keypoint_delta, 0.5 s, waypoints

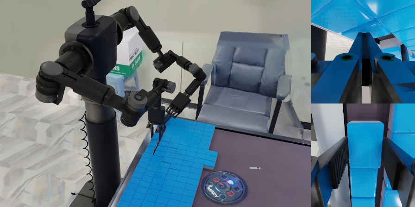R 3 1261 1530, -1 100 0, 95 1 -30, 36. L 46 1248 1638, -64 61 -46, 58 -1 -81, 0. Camera 1293, 0 56 83, 100 0 0

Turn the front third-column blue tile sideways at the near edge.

R497507500488500503513500495 L493500476500501501500501501
